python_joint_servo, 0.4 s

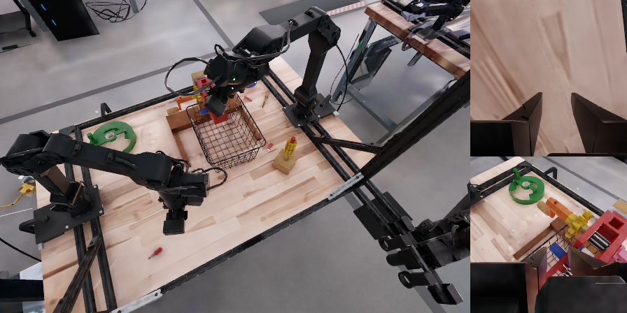R joints 10 94 94 -61 36 45, 33 -59 272, 51 48 -71, 71 -71 2, 20. L joints -30 108 83 -61 8 -8, -201 159 90, -14 3 -99, -92 38 14, 29. Camera -445 102 774, 44 -23 -87, -46 -89 1
right.servo_j([0.180, 1.646, 1.648, -1.066, 0.633, 0.784])
right.gripper.move(0.020)
left.servo_j([-0.523, 1.886, 1.442, -1.071, 0.136, -0.139])
left.gripper.move(0.029)

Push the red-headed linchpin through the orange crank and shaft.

right.gripper.move(0.019)
left.servo_j([-0.566, 2.021, 1.519, -1.213, 0.257, -0.363])
